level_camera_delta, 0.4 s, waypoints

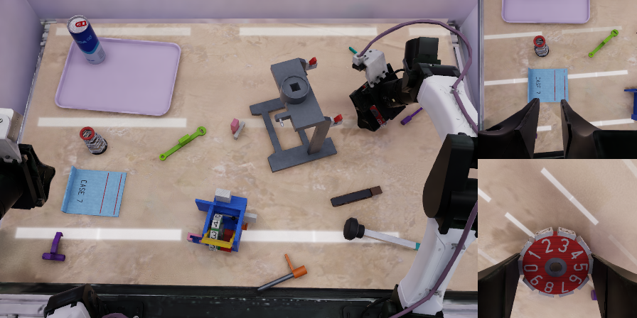R 302 874 468, -34 87 35, 74 2 67, 75. L -341 622 234, 7 57 82, 100 0 -8, 23. Camera 907, -2 93 37, 100 2 0

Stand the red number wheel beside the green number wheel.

R500474502504500500459 L500500500500500500499
